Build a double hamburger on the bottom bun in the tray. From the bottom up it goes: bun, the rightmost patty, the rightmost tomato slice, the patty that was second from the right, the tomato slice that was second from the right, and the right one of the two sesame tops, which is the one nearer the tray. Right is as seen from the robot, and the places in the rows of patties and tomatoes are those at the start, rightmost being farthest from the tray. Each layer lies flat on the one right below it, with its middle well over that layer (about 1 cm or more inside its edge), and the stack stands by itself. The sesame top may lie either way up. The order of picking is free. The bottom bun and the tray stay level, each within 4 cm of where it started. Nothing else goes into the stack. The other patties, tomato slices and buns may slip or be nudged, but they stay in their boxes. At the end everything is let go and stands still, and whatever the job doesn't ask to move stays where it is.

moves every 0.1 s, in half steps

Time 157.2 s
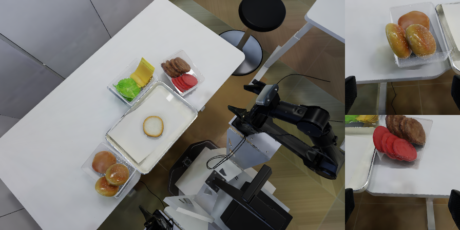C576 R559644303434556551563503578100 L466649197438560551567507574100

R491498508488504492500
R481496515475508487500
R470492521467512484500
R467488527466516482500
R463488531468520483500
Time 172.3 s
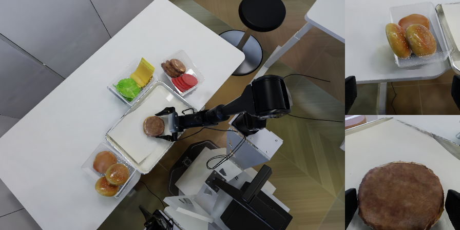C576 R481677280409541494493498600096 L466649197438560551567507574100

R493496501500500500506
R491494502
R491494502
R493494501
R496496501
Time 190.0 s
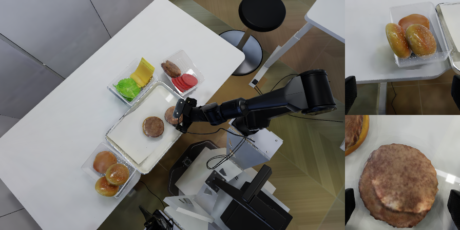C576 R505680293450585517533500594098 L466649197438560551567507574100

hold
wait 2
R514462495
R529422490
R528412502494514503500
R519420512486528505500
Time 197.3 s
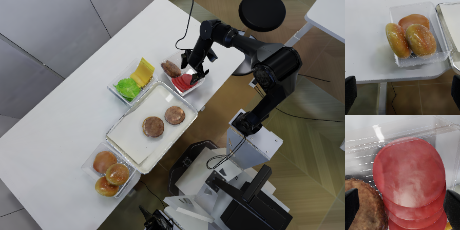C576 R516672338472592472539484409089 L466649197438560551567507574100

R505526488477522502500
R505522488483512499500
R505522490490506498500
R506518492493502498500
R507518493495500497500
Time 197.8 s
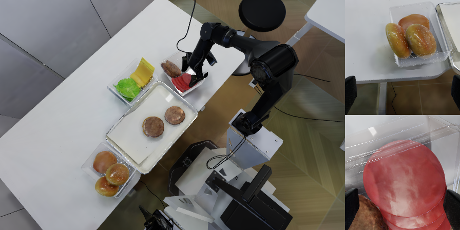C576 R516676337470589466533477408089 L466649197438560551567507574100

R506520495495500497500
R506518495495500497500
R504514496
R504508496
R504506496
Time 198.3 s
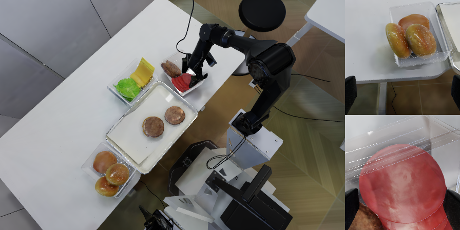C576 R516678337471589465532474409089 L466649197438560551567507574100

R504506496
R504506496
R503506497
R504504499
R503504500
R503504500
hold
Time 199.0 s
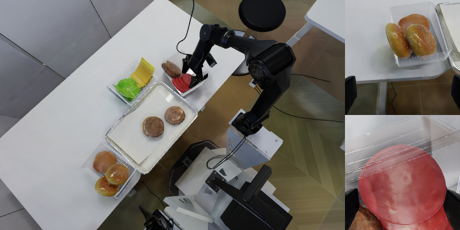C576 R517678336471589464532473409089 L466649197438560551567507574100

hold
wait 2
R500500503501500501495
R500500503501500501495
R498500504501500501495
R498500504500500500495
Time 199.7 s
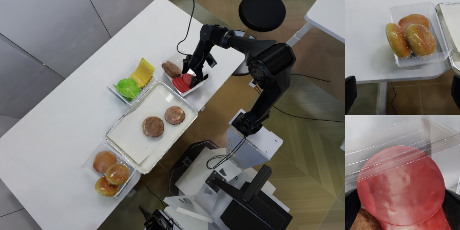C576 R517678336471589463533473409087 L466649197438560551567507574100

R498500504501502499495
R498500504503502500507
R497500503
R498500504
R498500504
hold
R498500504
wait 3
R499486501504502502500
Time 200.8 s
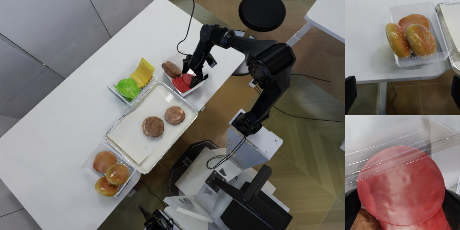C576 R517678336471589464532473409087 L466649197438560551567507574100

R499472501505502503500
R497432500516506509500
R499394496526508514500
R489384488532498515500
R480394480533488513500
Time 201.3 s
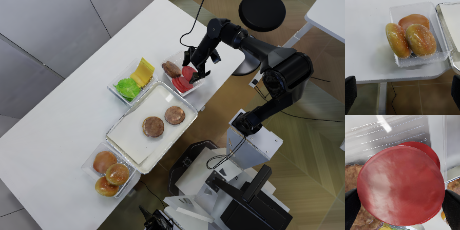C576 R515664337463591479530490405087 L466649197438560551567507574100

R468426459526474509500
R458448441521466503500
R469470453513474499500
R469476450511472501500
R466478441511468501500
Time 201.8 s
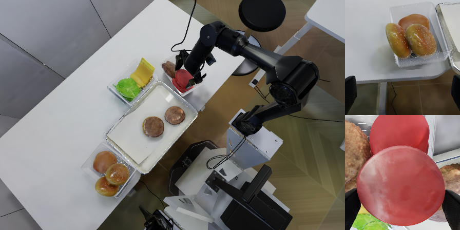C576 R509657327466592482548501412087 L466649197438560551567507574100

R471478453510474499500
R467478449511470501500
R464478441511466501500
R473482455510472499500
R470482449511470501500
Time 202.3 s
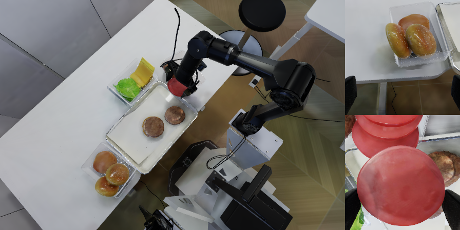C576 R502656315470594482565507424087 L466649197438560551567507574100

R466486441511466498500
R460490431514460498500
R456492430516460497500
R458498433517460495500
R460504434519460494500
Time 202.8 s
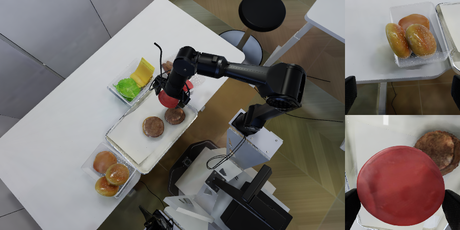C576 R493655301475596484583513446087 L466649197438560551567507574100

R461510436519460494500
R462516437520460493500
R464522438520462493500
R462526440522462491500
R465526446522466491500
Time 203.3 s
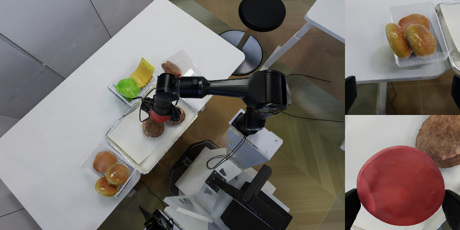C576 R485661288483598492595514472087 L466649197438560551567507574100

R469522453522470494500
R475518463517476495500
R484508479511484498500
R487506482509488498500
R488506484509488498500
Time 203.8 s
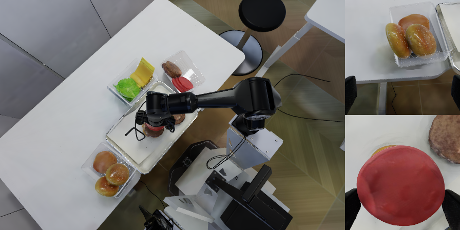C576 R481665281487599499598513487087 L466649197438560551567507574100

R487506485509488498500
R489504485509488498500
R491502487509490498500
R491502487509490498500
R489502488507492499500
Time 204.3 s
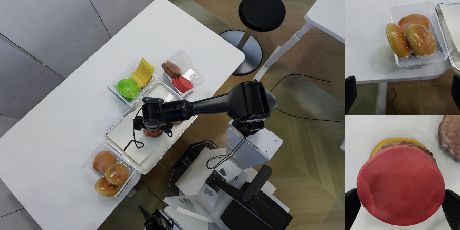C576 R479668278488599502599513494087 L466649197438560551567507574100

R491500490507492499500
R495498494504494499500
R497494497
R497492500
R497492500
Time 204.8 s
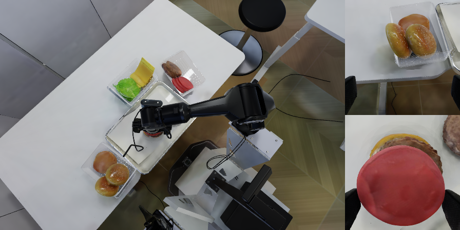C576 R478669277488599503599512496087 L466649197438560551567507574100

R500492500
R500492500
R500494500
R500496500
hold
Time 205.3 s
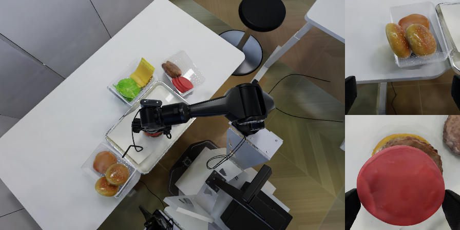C576 R478668277488599504599512497087 L466649197438560551567507574100

hold
hold
R500510503500500497500
R497516505
R498520507500500494500
R495518507
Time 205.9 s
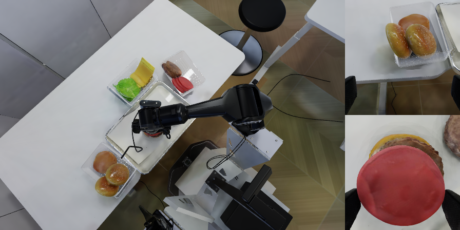C576 R478670277490599504599510498087 L466649197438560551567507574100

R497514505499500496500
R498514507
R500514506499502496500
R500514503
R500510503499504496514
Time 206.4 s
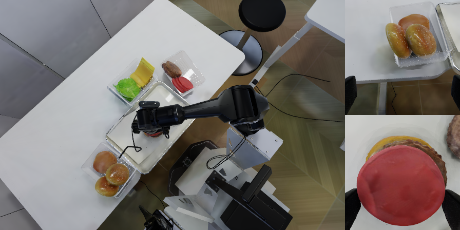C576 R477673277492600505600508499089 L466649197438560551567507574100

R500504503499504499513
R500502503499504499507
hold
hold
hold
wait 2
